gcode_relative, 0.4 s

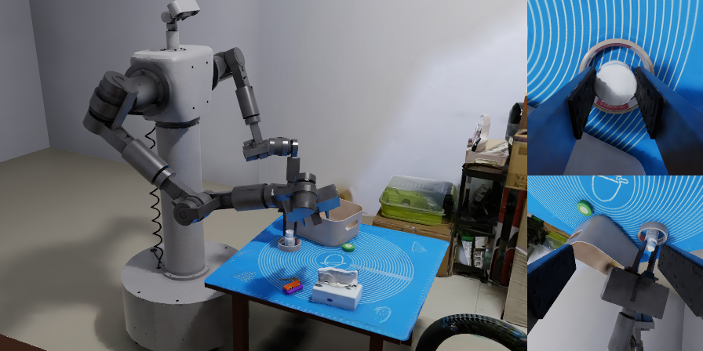R 559 -136 207, -8 72 -68, -87 -39 -31, 71. L 428 20 62, 2 -18 -98, -99 -12 0, 31. Camera 941 -1679 931, -32 88 -34, 94 34 0

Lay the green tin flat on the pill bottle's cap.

T1 G91 G1 X0.0 Y0.0 Z0.0 A0.0 B0.0 C0.0 S71.6
T2 G91 G1 X-0.1 Y0.8 Z-0.6 A-0.2 B-0.2 C0.0 S55.8
